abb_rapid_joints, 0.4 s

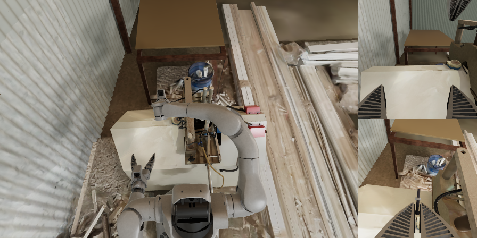R joints 72 1 -118 -83 172 -8 -63, 626 109 236, 62 -3 -78, 7 -99 10, 8. L joints 128 -4 -8 -164 -5 18 -7, 338 254 120, 93 -2 -37, -1 -100 1, 117. Camera -101 31 1326, 49 0 -87, -3 -100 -2
T_ROB_R: MoveAbsJ [72.1,1.5,-118.4,-83.4,172.2,-8.5,-62.9], vmax, fine, tool0;
T_ROB_R: g_MoveTo 8.3;
T_ROB_L: MoveAbsJ [128.0,-3.6,-8.3,-163.9,-5.2,17.7,-6.9], vmax, fine, tool0;
T_ROB_L: g_MoveTo 117.3;

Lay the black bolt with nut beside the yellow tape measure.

T_ROB_R: MoveAbsJ [63.8,5.6,-118.6,-73.3,170.3,-16.1,-60.6], vmax, fine, tool0;
T_ROB_R: g_MoveTo 4.3;
